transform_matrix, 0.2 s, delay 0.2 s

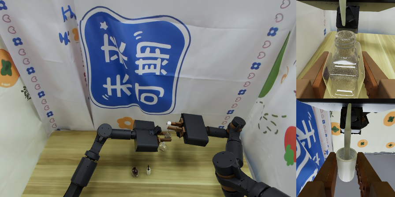R 562 -89 226, -2 97 26, -100 -2 -1, 15. L 560 -81 152, 11 -96 -26, -99 -12 0, 24. Camera 12 -12 887, 74 2 -68, 0 -100 -2
right matrix: 0.001 -1.000 -0.022 0.562 0.259 -0.021 0.966 -0.089 -0.966 -0.007 0.259 0.226; gripper: 0.015
left matrix: 0.034 -0.993 0.113 0.560 -0.260 -0.118 -0.958 -0.081 0.965 0.003 -0.262 0.152; gripper: 0.024

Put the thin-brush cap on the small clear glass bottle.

right matrix: 0.002 -1.000 -0.017 0.562 0.261 -0.016 0.965 -0.088 -0.965 -0.006 0.261 0.215; gripper: 0.000
left matrix: 0.034 -0.993 0.113 0.560 -0.260 -0.118 -0.958 -0.081 0.965 0.003 -0.262 0.151; gripper: 0.000
